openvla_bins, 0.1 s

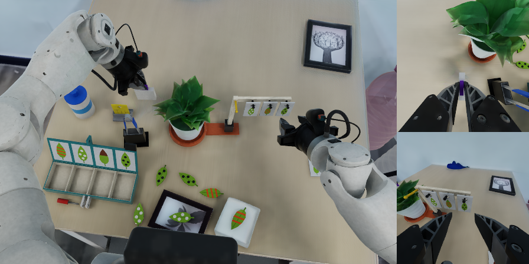R 244 -25 907, -20 -44 87, 98 -16 15, 45. L -164 -136 1020, 37 38 85, -6 92 -39, 7. Camera 988, 0 -43 -90

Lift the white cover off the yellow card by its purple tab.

128 128 128 128 128 128 142 132 130 130 127 128 128 0
